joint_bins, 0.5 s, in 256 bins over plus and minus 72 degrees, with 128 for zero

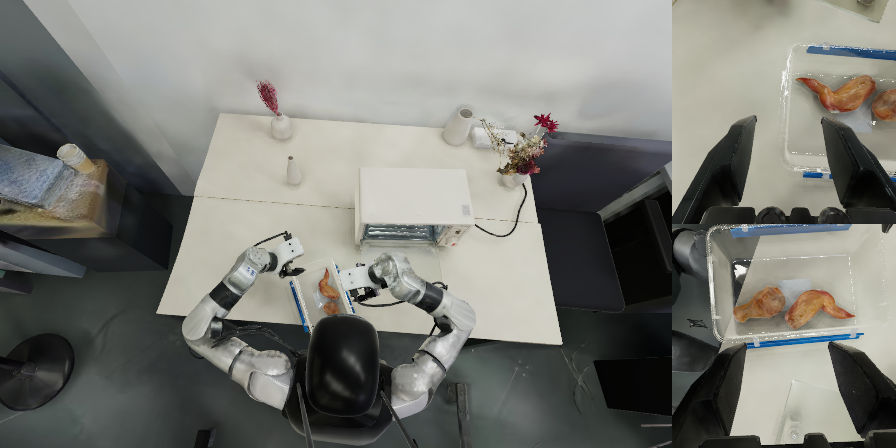R joints -83 -53 48 -19 29 52 75, 231 -21 131, -16 49 -85, 93 36 3, 52. L joints -57 77 -32 -13 -52 51 -44, 296 130 105, 28 -58 -76, -88 -47 4, 42. Camera 25 21 980, 42 2 -91, 9 -100 2

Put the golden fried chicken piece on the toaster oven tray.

124 132 132 130 128 124 128 165 132 130 127 130 130 122 125 131
